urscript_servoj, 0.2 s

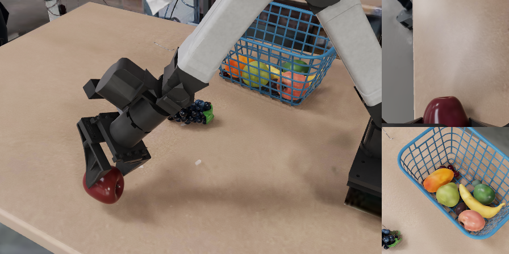R joints 30 125 70 9 4 46, 427 274 64, 63 29 -72, -13 -88 -46, 67. Camera 20 642 605, 40 -67 -63, -86 -50 -1
servoj([0.5322, 2.1878, 1.2137, 0.1624, 0.0719, 0.7987])
rq_move(23)

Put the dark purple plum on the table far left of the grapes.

servoj([0.5445, 2.2159, 1.2027, 0.1585, 0.1201, 0.7840])
rq_move(160)
